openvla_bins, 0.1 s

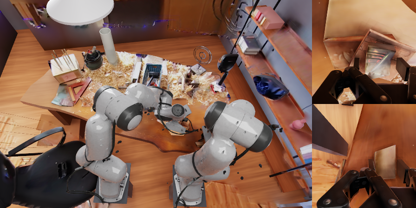R 318 283 1207, -43 50 75, -8 -85 52, 44. L 156 112 1252, 11 23 97, -94 -28 17, 67. Camera 1188, 3 -52 -86

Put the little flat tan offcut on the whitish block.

128 128 128 128 128 128 10 124 127 122 128 128 128 196
